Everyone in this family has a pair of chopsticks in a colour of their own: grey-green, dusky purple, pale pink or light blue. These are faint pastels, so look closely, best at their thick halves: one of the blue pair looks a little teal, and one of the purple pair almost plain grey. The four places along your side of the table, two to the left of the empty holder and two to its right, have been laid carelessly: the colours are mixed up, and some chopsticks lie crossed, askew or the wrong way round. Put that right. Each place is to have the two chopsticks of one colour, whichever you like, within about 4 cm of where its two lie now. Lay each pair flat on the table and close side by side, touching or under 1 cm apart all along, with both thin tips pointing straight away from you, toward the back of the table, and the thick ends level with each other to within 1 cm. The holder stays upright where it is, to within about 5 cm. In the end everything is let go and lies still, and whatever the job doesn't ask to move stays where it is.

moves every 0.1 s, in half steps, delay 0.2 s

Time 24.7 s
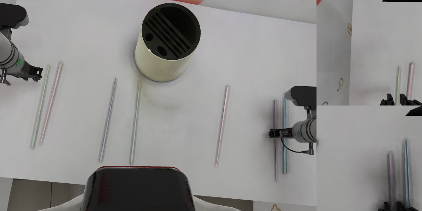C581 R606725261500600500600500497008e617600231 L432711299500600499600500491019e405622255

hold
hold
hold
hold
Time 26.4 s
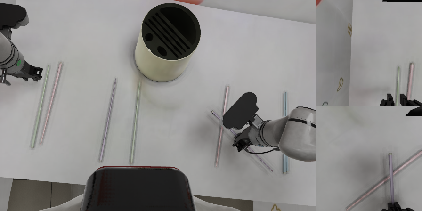C581 R568717258500600499557501582005e609605245 L432711299500600499600500491019e405622255

R362498507499406502496e401562573
R362500507499410502496
R360498506499410502496
R364498507500408500496
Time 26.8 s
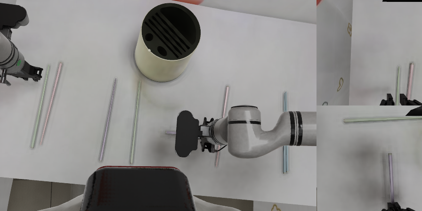C581 R541717260500600500492500600005e590615261 L432711299500600499600500491019e405622255

R363498511500408500496e370516538
R365498512499410502496e373514520
R366500508498410501496
R374504510498416499496
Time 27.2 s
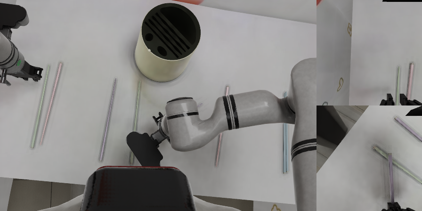C581 R514717264501600500431500572005e563617271 L432711299500600499600500491019e405622255

R381508508500424500496
R410512502498442501496
R434516499498458501496
R465512498500478500496
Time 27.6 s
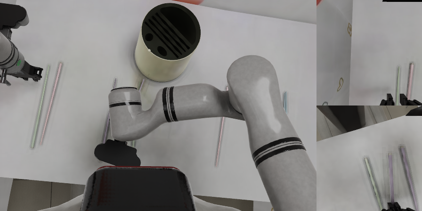C581 R491719268500600500403500525005e542616271 L432711299500600499600500491019e405622255

R484504491500492500496
R495500496
hold
hold
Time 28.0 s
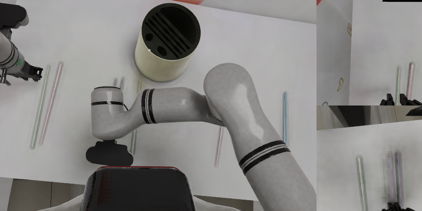C581 R487721268501600501401501515005e536617269 L432711299500600499600500491019e405622255

R499500496
R499500496
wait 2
R499504498
R497510497
R496518499
R498524499
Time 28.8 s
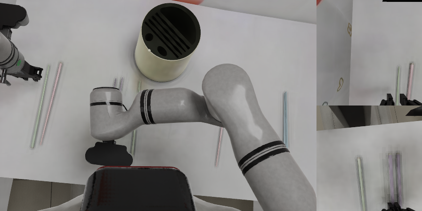C581 R486721267501600500401501515005e535618268 L432711299500600499600500491019e405622255

R500522500
R500514500e494496500
R500504500e494488505
R499496504
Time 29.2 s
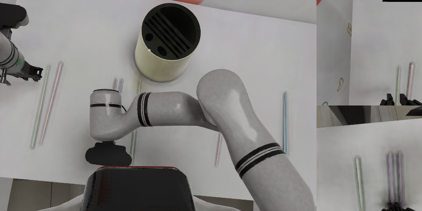C581 R486726267501600500401501514005e534619267 L432711299500600499600500491019e405622255

R500488506500502500514
R501482504500502500507
R501484504
R500486506
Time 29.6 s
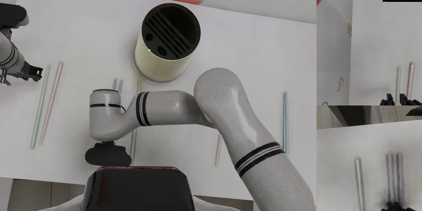C581 R486724266501600500401501515013e533617268 L432711299500600499600500491019e405622255

R492490506
R486492506
R491504502500500500520
R496512499500500500520e490496497
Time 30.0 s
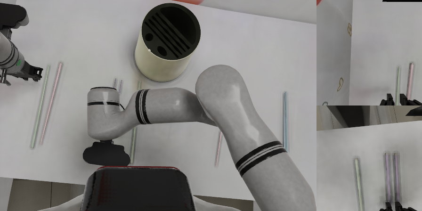C581 R485721268501600500401501515012e533616268 L432711299500600499600500491019e405622255

R498518499500500500515e490498497
R498516501500500500505
R500512500
R500506500
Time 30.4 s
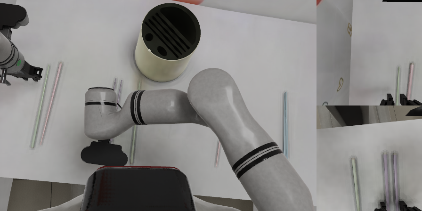C581 R484724268501600500401501515033e531616267 L432711299500600499600500491019e405622255

R500506500499500502488
R500506500499500502488
R502502501500500500470
R501500502500500500476
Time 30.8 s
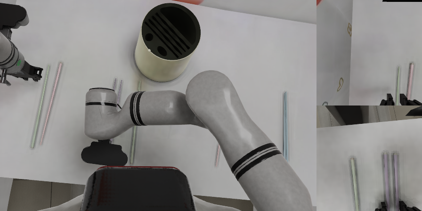C581 R484725267500600500401500515023e530616267 L432711299500600499600500491019e405622255

R501500502500500500489
R501500502500502500490
R501500502500502500490
hold
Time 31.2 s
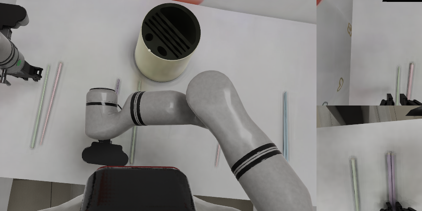C581 R484725267500600499401500515011e531616267 L432711299500600499600500491019e405622255

R499496502
R499494502502498501490
R495496503502494501490
R492500506500490500490
R491502503500492500490
R493504496
R497502497
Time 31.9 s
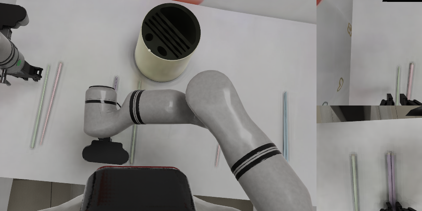C581 R483725269500600500401500510011e530616267 L432711299500600499600500491019e405622255

hold
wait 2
R499498498
R499496498
R500494500500500500514
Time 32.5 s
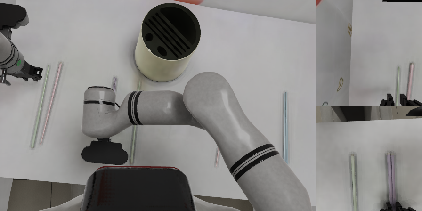C581 R483725268500600500400500509011e530616266 L432711299500600499600500491019e405622255

R499492502500500500507
R508488502 L505504491502502501500
R514482502 L511508483
R543478509 L523518459500506500500
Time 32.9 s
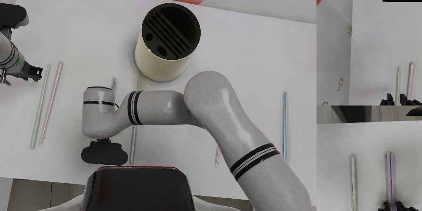C581 R483724267500600500400500509018e532615268 L432711298499600500600501490019e405623254

R567474514 L536524442500510500500
R600472522 L539530441499510498500
R621472522 L532530449498510499500
R632472525 L520522468
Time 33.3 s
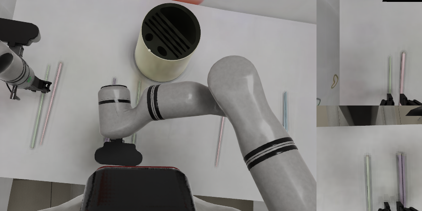C581 R495718267500600499400500508018e544611272 L439715288500600500599500485019e404626250

R634472526e642492499 L513514485
R637474522e647500482 L503506497
R641480517 L502502499
R633486517
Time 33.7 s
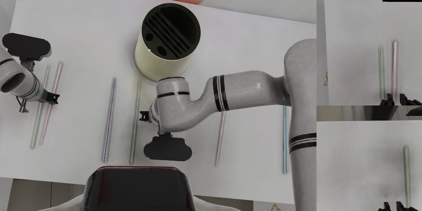C581 R521713271500600499400500507018e569606274 L441718284499600499598501482019e404629248

R628490518
R603494512e588492449
R579498509e566504453
R544502501
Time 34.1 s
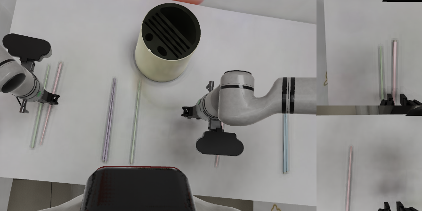C581 R546710274500600500400500508018e590601267 L441718284499600499598501482019e405629248

R521500500
R504498499
R504500499
hold
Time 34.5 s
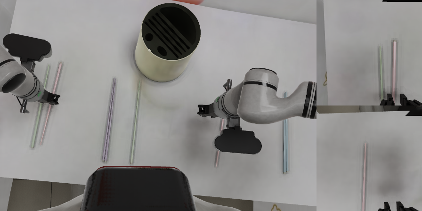C581 R551710274500600500400500509018e597602262 L441718284499600499598500482019e405629248

hold
hold
L502506499500502500500
L503512497
L504512495500504500500
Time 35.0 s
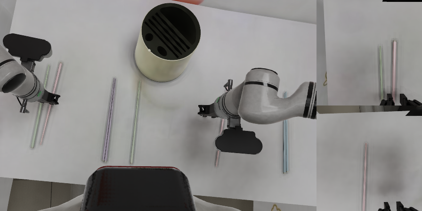C581 R552710274500600500400500509018e597601262 L441719284499600500598501482019e405629248

L501514496
L501514498
L499512498
L499512498
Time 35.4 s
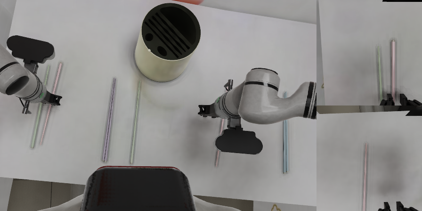C581 R552710274500600500400500509018e597601262 L442721284499600500598501480019e405630248

L499514498
L501512496
L501508496
L499506498
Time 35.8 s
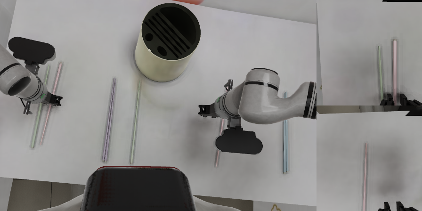C581 R552710274500600500400500509018e597601262 L442724284499600500598501480019e406631247

L499506498
L499506498
L499506498
L499506498
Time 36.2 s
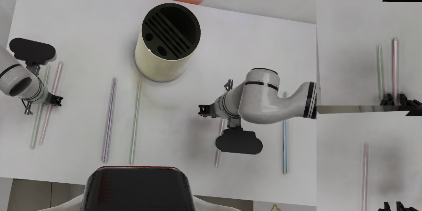C581 R552710274500600500400500509018e597601262 L442725284499600500598501480019e406632247

L499508496
L499508496
L500500500
hold
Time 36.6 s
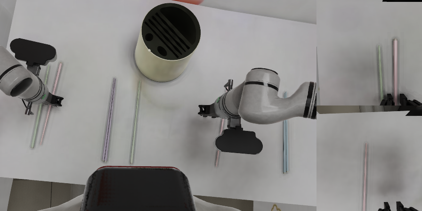C581 R552710274500600500400500509018e597601262 L442725284500600500598500480017e407632247

L500498500
hold
L501502498
L501504498
L501502498501500498482
L499502498501500498482
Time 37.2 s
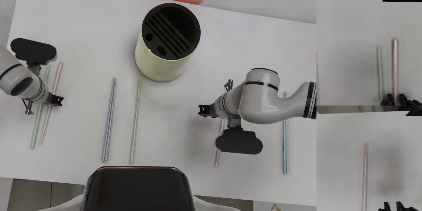C581 R552710274500600500400500509018e597601262 L442725284499600500598501480017e407632247

L496500499500500500493
L496500499
L496500499499500502496
L496500501500500500496
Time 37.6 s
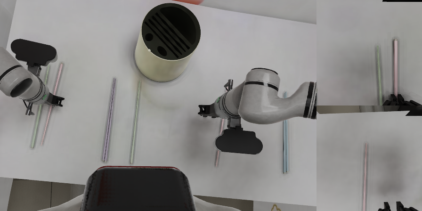C581 R552710274500600500400500509018e597601262 L443726284500600500598500480005e407632247

hold
hold
hold
hold
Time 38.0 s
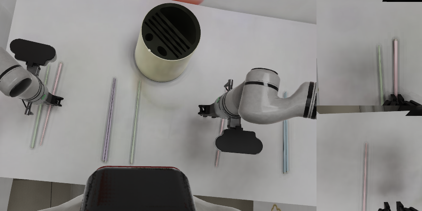C581 R552710274500600500400500509018e597601262 L442726284500600500598500480005e406632247

L500492500
L500484500
L507470498
L512458495
L536464484500500500496
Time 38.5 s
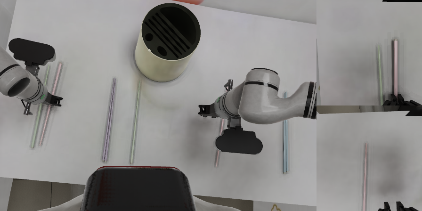C581 R552710274500600500400500509018e597601262 L443722284500600500598500481005e406631247

L556476473499498502496
L592490459500498500496
L613498450
L628500449499500498496
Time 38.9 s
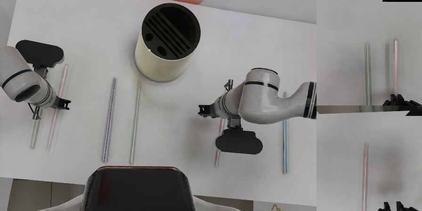C581 R552710274500600500400500509018e597601262 L453717279499600500599501484005e411633250

L631498454
L631498460501500498496e609530514
L632500464501498498496e613518513
L633500469
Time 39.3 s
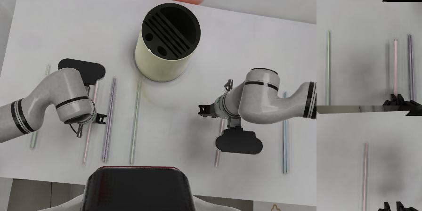C581 R552710274500600500400500509018e597601262 L477717270499600500599501487005e429638254

L631498474501500498496
L618506481
L605514483499500498496e587446537
L572518490
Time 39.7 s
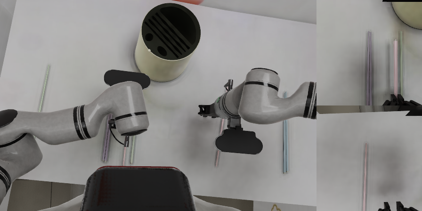C581 R552710274500600500400500509018e597601262 L502718265499600500600501491005e450637257

L548516500
L523520499
L513520498
L503518497
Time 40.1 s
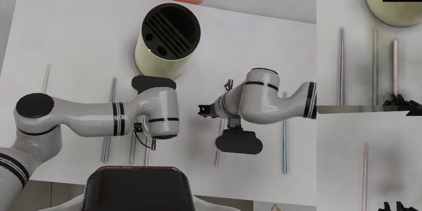C581 R552710274500600500400500509018e597601262 L513722264500600499600500491005e461630261

L503512497
L502506499
L503502497e507480512
L501502496e505482512
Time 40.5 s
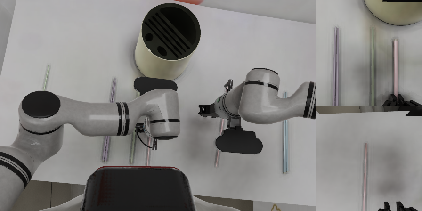C581 R552710274500600500400500509018e597601262 L513725264500600499600500491005e462628262

L501498504
hold
hold
hold
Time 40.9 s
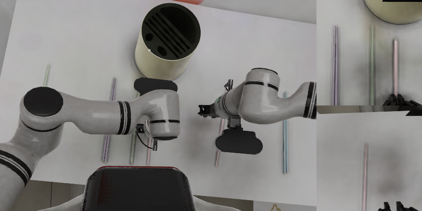C581 R552710274500600500400500509018e597601262 L513725264500600499600500491005e463626263

hold
L500498500
L500494500
L499490502502498501514
L499488502500498500508e504476516
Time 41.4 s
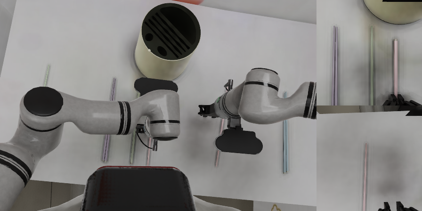C581 R552710274500600500400500509018e597601262 L513725264500600499600500490005e463625264

L495478503e498468522
L491468508
L468478509
L451488510
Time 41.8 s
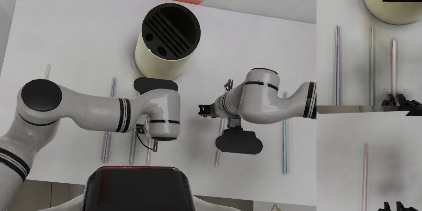C581 R552710274500600500400500509018e597601262 L512721263500600499600500490013e461622267

L446494513
L454496513502496501500e459484517
L472500508502496501505e480484513
L489500507500498500506
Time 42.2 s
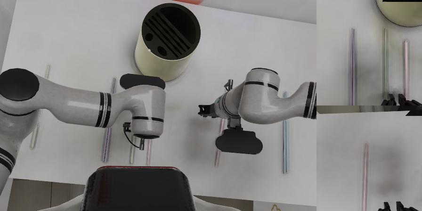C581 R552710274500600500400500509018e597601262 L503719264500600499600500491013e454620270

hold
hold
hold
hold
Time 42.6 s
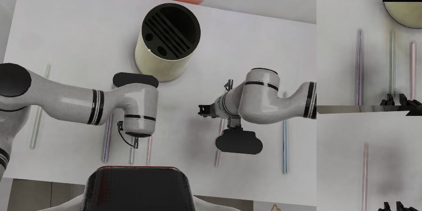C581 R552710274500600500400500509018e597601262 L502719265500600499600500492018e452619271

L499504504
L498510506500502500500
L497522503
L501530498
L504524495
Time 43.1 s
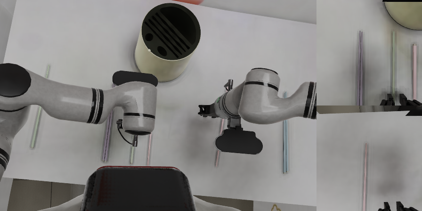C581 R552710274500600500400500509018e597601262 L501721267500600500600500491018e452619271

L504516495
L501512496
L501510496e508492502
L503504497500502500482e509488505
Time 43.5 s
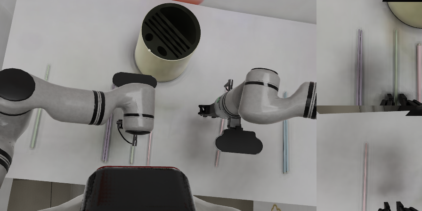C581 R552710274500600500400500509018e597601262 L501725267500600500600500491018e453621270

L503500497500502500482
L501500498500500500493
hold
hold
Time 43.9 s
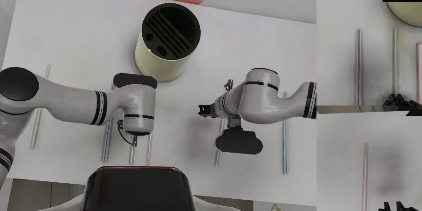C581 R552710274500600500400500509018e597601262 L501725266500600500600500490005e454620270

hold
L501492498
L501486498
L493470504
L485458508
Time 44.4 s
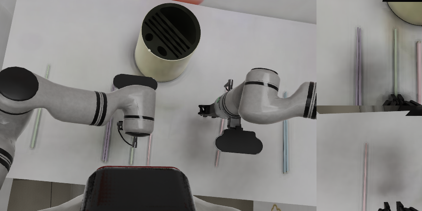C581 R552710274500600500400500509018e597601262 L501724266500600499600500490005e453619271

L457464516
L434474520502500501496
L398488526502500501496
L378496530
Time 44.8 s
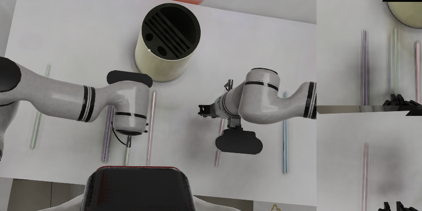C581 R552710274500600500400500509018e597601262 L494717266500600499599500489005e444614273

L364500535501500502496
L364500535
L363500532502498501496e379476459
L361500531e386474449
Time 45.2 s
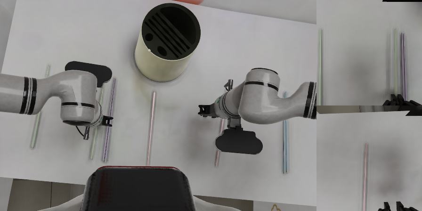C581 R552710274500600500400500509018e597601262 L469717271500600499599499486005e423610271

L375508525501498502496
L393514522
L429514514
L452512508
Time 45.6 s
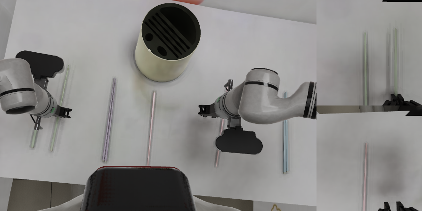C581 R552710274500600500400500509018e597601262 L445719276500600500599500484005e405605263

L480506504
L491502502
hold
hold
